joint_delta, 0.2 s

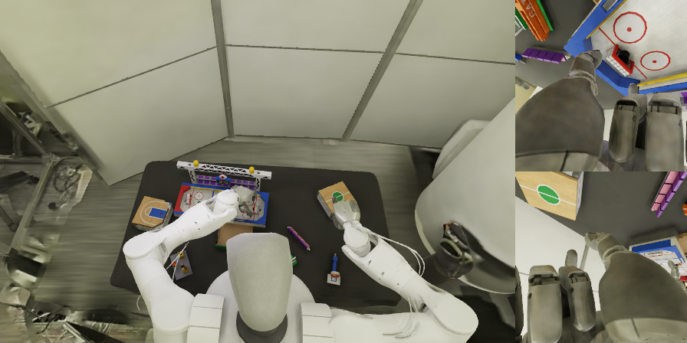R joints 114 -82 -36 123 -110 2 -32, 466 -282 217, 50 -5 -86, -86 8 -50, 21, tips -48 -75 196, -44 -102 195, -28 -73 99, -8 -77 94, 10 -84 84. L joints 67 -40 14 92 -96 24 -27, 507 63 107, 1 -20 -98, 100 -4 1, 57, tips -57 60 197, -54 127 196, -28 77 99, -7 79 94, 11 85 83. Camera -85 15 1320, 54 2 -84, 7 -100 2

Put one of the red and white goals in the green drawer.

R500500500500500500500502t500499500i500501500 L515536493460495516511503t500501500i500499500r500500500
